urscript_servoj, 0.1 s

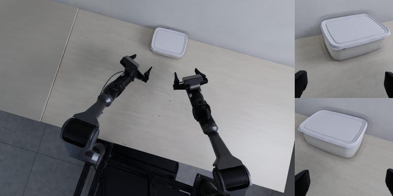R joints 31 126 -82 4 -11 -5, 520 1 117, 77 43 -47, 50 -87 2, 99. L joints -2 115 -55 34 -32 -24, 501 224 111, 84 -31 -44, -33 -94 4, 99. Camera 281 122 880, 8 3 -100, 32 -95 0
servoj([0.5343, 2.2072, -1.4303, 0.0724, -0.1996, -0.0794]) # right
rq_move(1) # right
servoj([-0.0324, 2.0033, -0.9640, 0.6000, -0.5584, -0.4244]) # left
rq_move(1) # left

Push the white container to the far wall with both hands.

servoj([0.5330, 2.2116, -1.4336, 0.0755, -0.1702, -0.0845]) # right
rq_move(0) # right
servoj([-0.0323, 2.0101, -0.9540, 0.5946, -0.5577, -0.4203]) # left
rq_move(0) # left
